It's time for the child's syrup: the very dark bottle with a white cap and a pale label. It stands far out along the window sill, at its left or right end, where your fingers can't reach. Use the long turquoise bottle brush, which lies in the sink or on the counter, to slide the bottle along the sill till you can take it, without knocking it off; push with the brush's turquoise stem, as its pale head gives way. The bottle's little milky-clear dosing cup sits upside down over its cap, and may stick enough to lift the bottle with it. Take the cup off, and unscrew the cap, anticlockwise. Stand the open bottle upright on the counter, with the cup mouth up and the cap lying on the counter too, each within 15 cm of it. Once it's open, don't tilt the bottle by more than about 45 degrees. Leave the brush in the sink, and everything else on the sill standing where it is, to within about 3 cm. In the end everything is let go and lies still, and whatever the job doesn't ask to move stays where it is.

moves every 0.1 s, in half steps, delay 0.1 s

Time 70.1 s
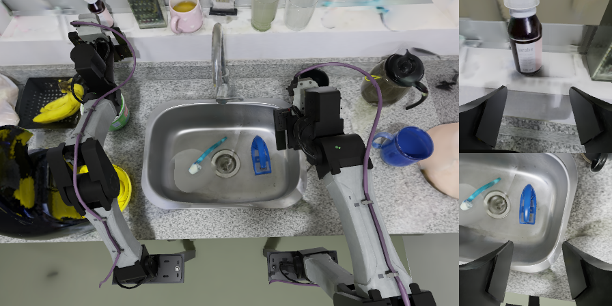C571 R538659318488577563598501518066 L406655399486498599599501514083

L483500498500492498500
L492502500
hold
hold
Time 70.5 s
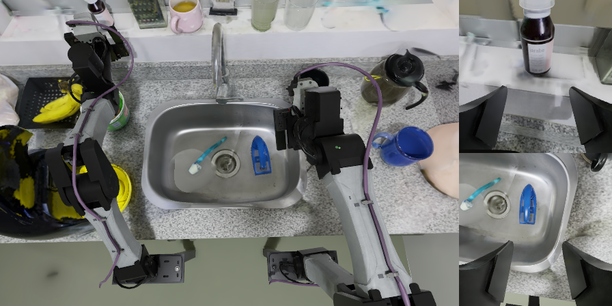C571 R538659318488577563598501518066 L403655398481498598598500519083

L504500501
L504500501
L504500501
L504500501
L504500499
L504498499
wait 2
L497502523
L491504547
L486506565
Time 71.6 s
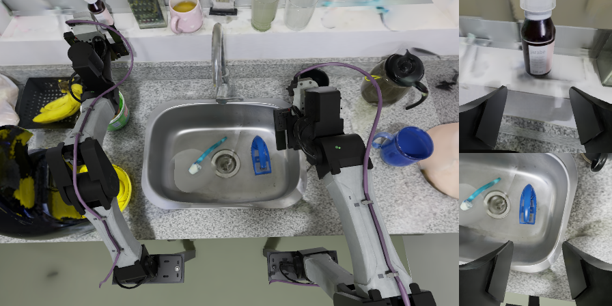C571 R538659318488577563598501518066 L403654400481497598598500519083

L489516558
L492518545491502498500
L496518526491502498500
L497512521494502499493
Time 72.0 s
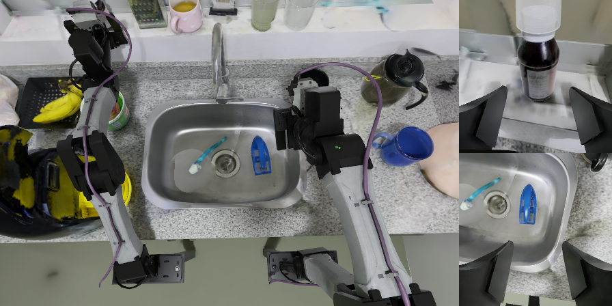C571 R538659318488577563598501518066 L401654410481495598598500519083

L496512519494500499493
L497512521496500499495
L496516519494502499500
L498516517494502499500
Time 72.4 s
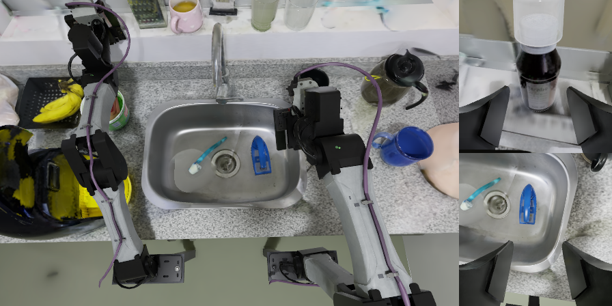C571 R538659318488577563598501518066 L400654413481495598598500519076

L498514517494502499500
L498514517494500499500
L497514513494500499500
L500516508494502499500
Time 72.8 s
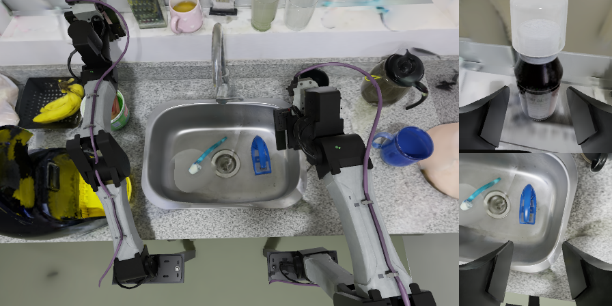C571 R538659318488577563598501518066 L399653416481495598598500519076

L500518502494502499500
L500516502494502499500
L500512500
L500512500
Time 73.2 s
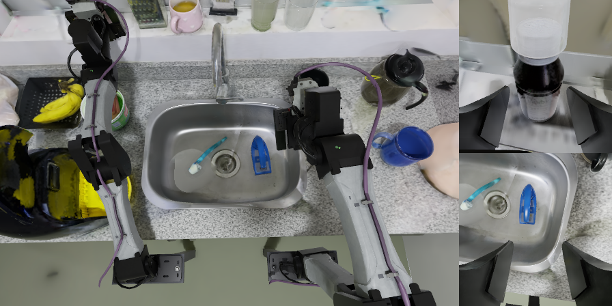C571 R538659318488577563598501518066 L399654417481496598598500519076

L500510500
L500508500
L500506500
L500504500
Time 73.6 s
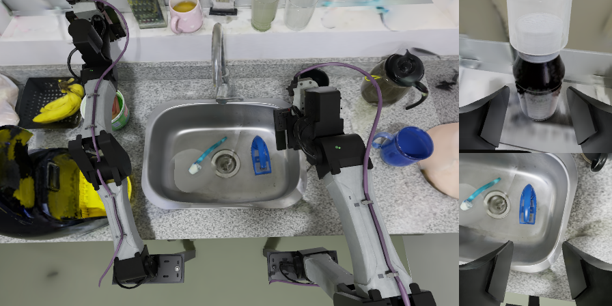C571 R538659318488577563598501518066 L399655417481498598598500519076

hold
hold
L500502500500500500460
L500502500500500500460
L500502500500500500460
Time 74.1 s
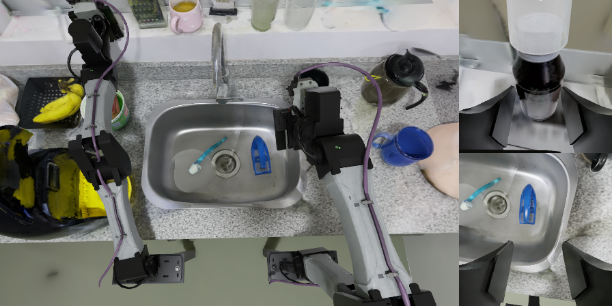C571 R538659318488577563598501518066 L399655417481498598598500519053

L498502500500500500460
L498502500500500500460
L500502500500500500460
L505486476
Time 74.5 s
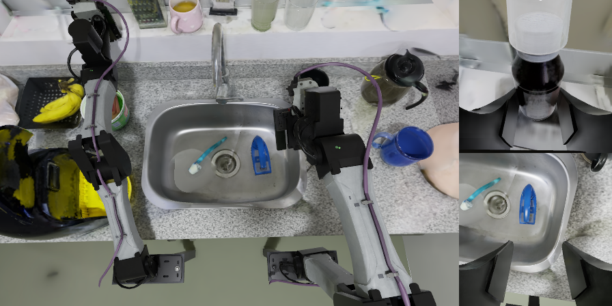C571 R538659318488577563598501518066 L399655417481498598598500519047

L509468453
L511470452
L519472440498504499490
L525474432500506500490
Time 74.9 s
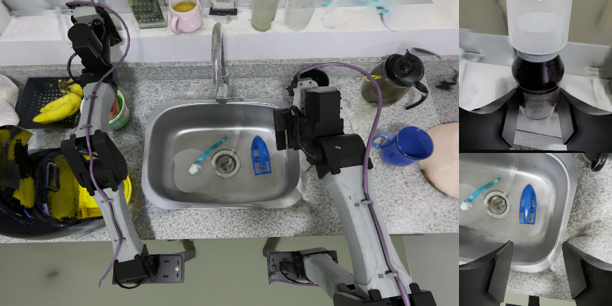C571 R538659318488577563598501518066 L400655412481499598598500519047

L534478416500510500490
L537482413500512502490
L542486414502514501490
L543490414502514501490
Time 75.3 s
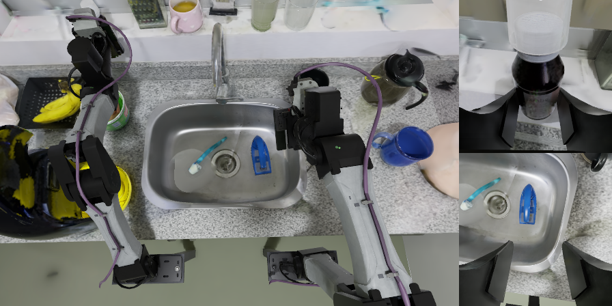C571 R538659318488577563598501518066 L404655400485499599599499515047

L546494417502516501490
L549472421509516504490
L553414428526516506490
L541356455539512509490
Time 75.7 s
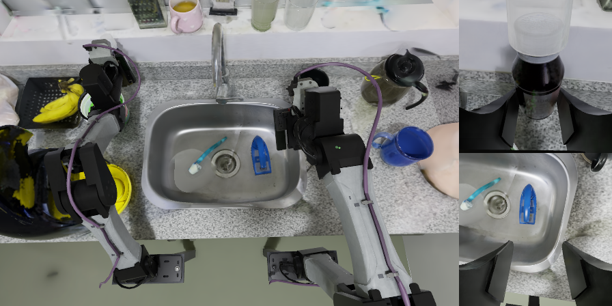C571 R538659318488577563598501518066 L410676386491518598600497509047

L525330482545508510490
L516336498545506510490
L531370476539510507490
L549392456532514507490
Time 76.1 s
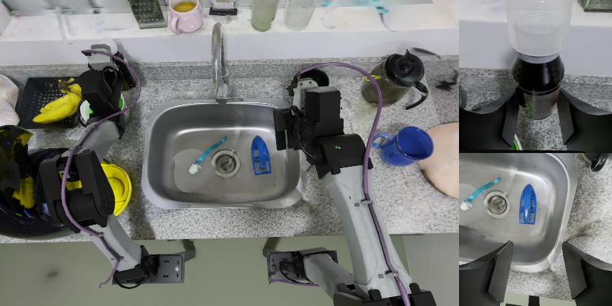C571 R538659318488577563598501518066 L412671382494514599600498506047

L566402439530518507490
L579396442532520507490
L587390449535524508490
L589394452537524508490
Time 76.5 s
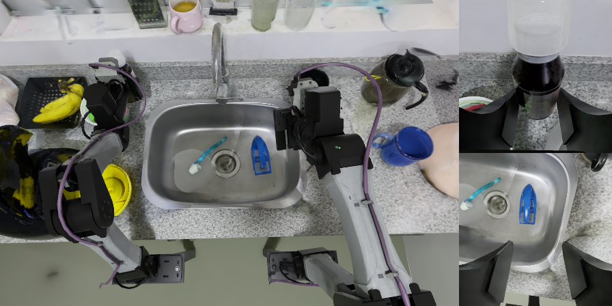C571 R538659318488577563598501518066 L419675373501516599600496500047

L588400453535524508490
L585408451534524506490
L585410451532524507490
R504512501493508512500 L585410451534524506490
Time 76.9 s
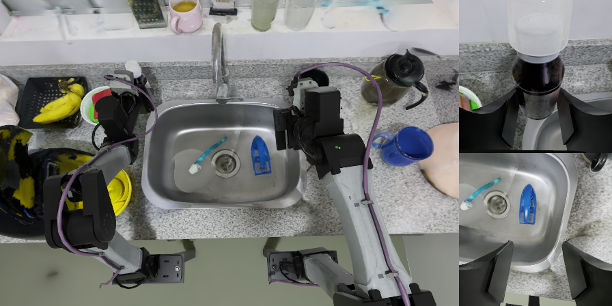C571 R538659318488577563598501518066 L431677365511517598599496489047

R508524500485516522500 L585412451534524506490
R510532498479522532500 L585414451534524504490
R511542495472526537500 L583416452532524505490
R506540492471526542500 L583418452531524503490
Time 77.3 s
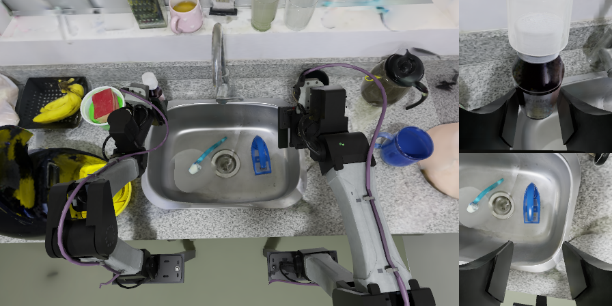C571 R540661319486578561599510511066 L443680356522517596598496478047

R504538489469528544500 L581420452531524503490
R502534489469528544500 L583424452531524503490
R499532488469528544500 L581428452531524501490
R499528488469528544500 L581428452531524501490
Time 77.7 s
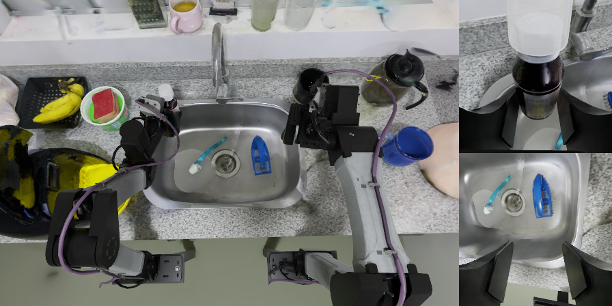C571 R542666318479582554596529494066 L454683348533518593595495468047

R499524488471528544500 L581428452533524499490
R500520490472530546500 L582428454533522499490
R500518490472530546500 L582430454532522497490
R500516490470530546500 L581428458532522497490
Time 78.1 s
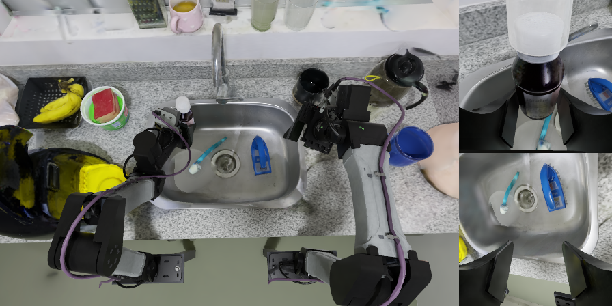C571 R544669318471582549587544476066 L466687339543520588590495457047

R501516487468530547500 L577428461532520495490
R502512489468530547500 L578428465531520493490
R502508489470530548500 L581430467531520491490
R503502493472530548500 L579432469528520489490
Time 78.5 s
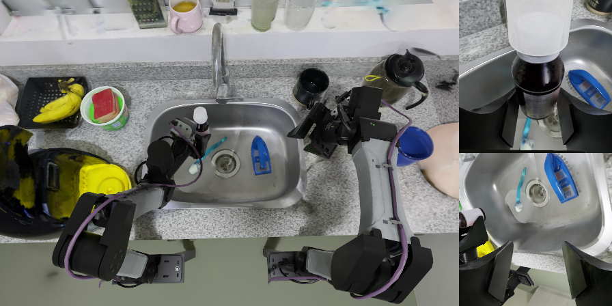C571 R547671318463582544572555458066 L478688332553519582584495446047

R503498493472532548500 L579440471526518490490
R503496495472532548500 L580448475524518488490
R505496495473530550500 L580458475520516487490
R507494496473530550500 L581462479519516485490
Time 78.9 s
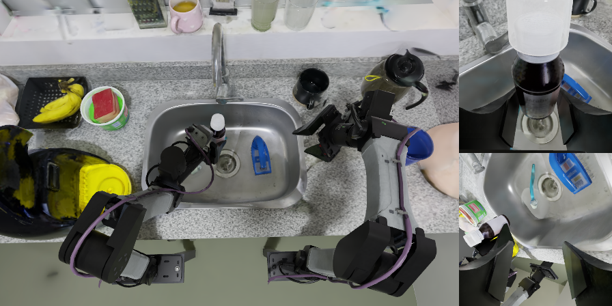C571 R549672318455578543553562442066 L491688327563516576577496436047

R509492496473532552500 L583454485519516483490
R510488498473532552500 L585444492520514479490
R510486498473532552500 L589432502523514476490
R512486497472530554500 L592424507525514474490
